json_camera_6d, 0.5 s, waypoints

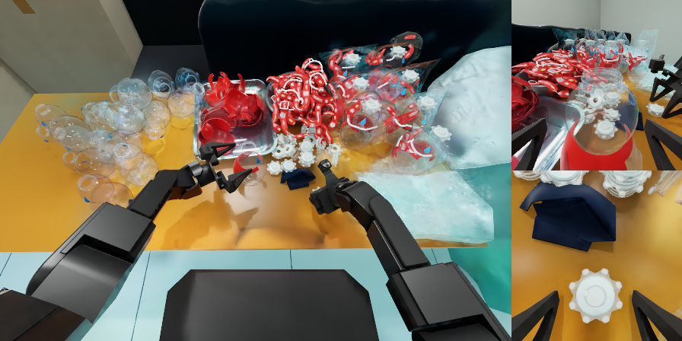R 207 76 711, -21 8 97, 89 -40 22, 74. L -46 -35 657, 87 -43 24, 49 75 -44, 99. Base. Camera 683, -1 -49 -87
{"right": {"position": [0.207, 0.076, 0.711], "rotation": [-0.404, -0.914, -0.014, 0.890, -0.397, 0.222], "gripper": 0.074}, "left": {"position": [-0.046, -0.035, 0.657], "rotation": [-0.003, -0.502, -0.865, 0.490, 0.753, -0.439], "gripper": 0.099}, "base": [0.000, 0.000, 0.000]}

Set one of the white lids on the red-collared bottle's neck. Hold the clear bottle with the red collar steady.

{"right": {"position": [0.207, 0.079, 0.718], "rotation": [-0.408, -0.913, -0.011, 0.889, -0.400, 0.223], "gripper": 0.074}, "left": {"position": [-0.038, -0.038, 0.660], "rotation": [0.001, -0.500, -0.866, 0.491, 0.755, -0.435], "gripper": 0.099}, "base": [0.000, 0.000, 0.000]}
